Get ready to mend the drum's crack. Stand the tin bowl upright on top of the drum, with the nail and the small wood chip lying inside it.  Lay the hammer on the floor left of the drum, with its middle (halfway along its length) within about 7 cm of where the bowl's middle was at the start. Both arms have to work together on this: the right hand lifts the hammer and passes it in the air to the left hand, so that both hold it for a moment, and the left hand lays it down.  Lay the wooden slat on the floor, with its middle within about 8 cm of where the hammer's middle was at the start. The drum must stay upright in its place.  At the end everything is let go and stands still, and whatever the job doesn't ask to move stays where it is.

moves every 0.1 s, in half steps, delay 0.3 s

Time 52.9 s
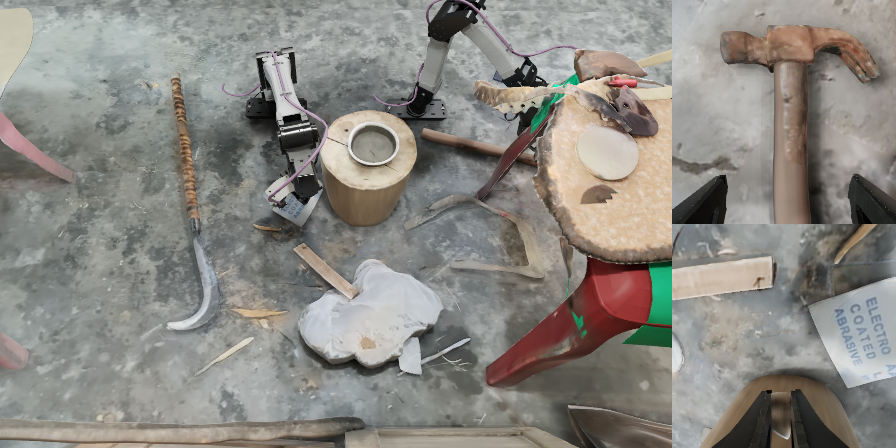C563 R481779410506599487436513575009 L652797472546588487469503405062

R609330552432422495492
R617346552432422493492
R623368556434422493492
R627380556434422491492
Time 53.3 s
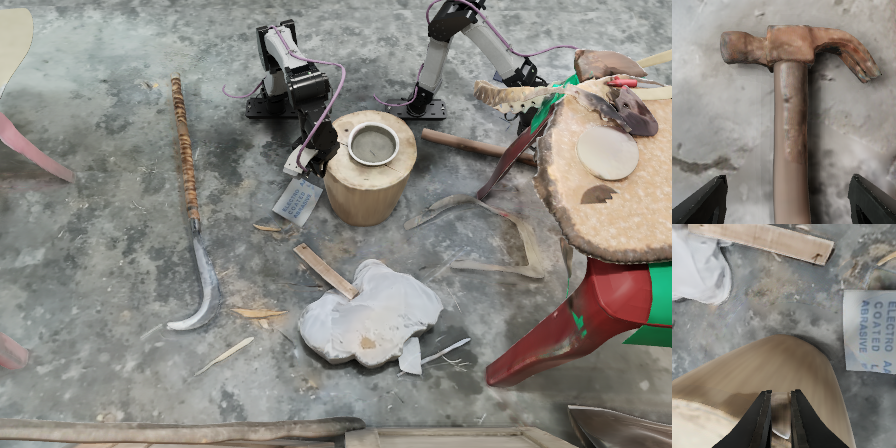C563 R493758418514595471414526544009 L652797472546588487469503405062

R621398552438426491492
R615410548442432491492
R593442534452444493492
R576466523462454493492
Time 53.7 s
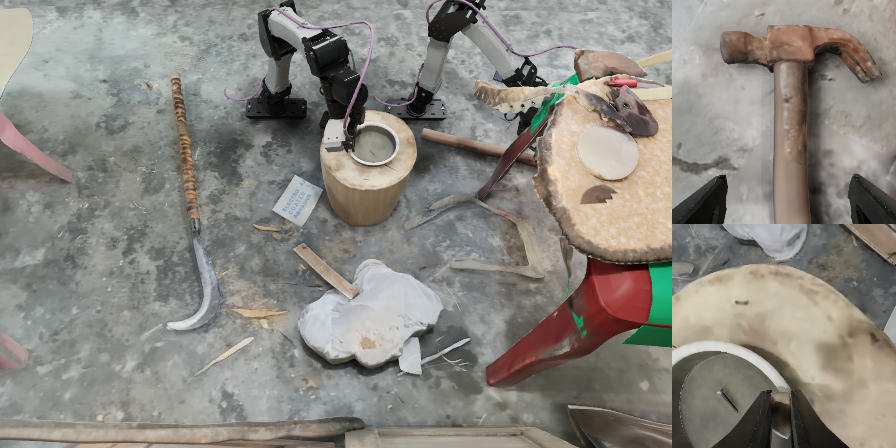C563 R512749430527589464405530502009 L652797472546588487469503405062

R546482507474470496492
R530482497478480494492
R522476488480488492492
R520482486484492492492
